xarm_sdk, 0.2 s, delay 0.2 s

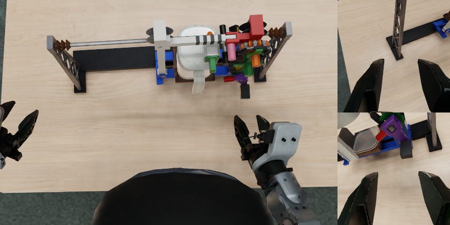R 230 -133 96, 86 25 -45, 7 -92 -38, 43. L 223 265 200, 76 -31 -57, -36 -93 2, 38. Camera 109 20 821, 18 0 -98, 2 -100 0
right.set_servo_cartesian([230.1, -133.2, 95.8, -139.6, -54.0, -30.0])
right.set_gripper_position(450)
left.set_servo_cartesian([222.9, 265.3, 199.7, 178.2, -55.1, -19.7])
left.set_gripper_position(396)

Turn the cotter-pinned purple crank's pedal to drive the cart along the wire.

right.set_servo_cartesian([225.4, -136.0, 98.3, -139.9, -53.7, -29.9])
right.set_gripper_position(454)
left.set_servo_cartesian([222.8, 265.1, 199.6, 178.1, -55.0, -19.6])
left.set_gripper_position(406)
